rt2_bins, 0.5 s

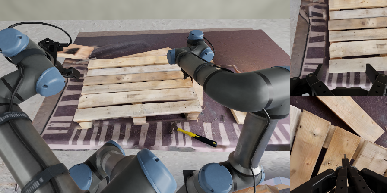R 630 -275 173, 0 0 -100, -88 -47 0, 1. L 377 355 417, 48 3 -88, 3 -100 -2, 88. Camera -130 -6 894, 64 1 -77, -1 -100 -2

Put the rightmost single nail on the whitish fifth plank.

0 132 131 99 128 128 128 255 128 128 128 128 128 128 0
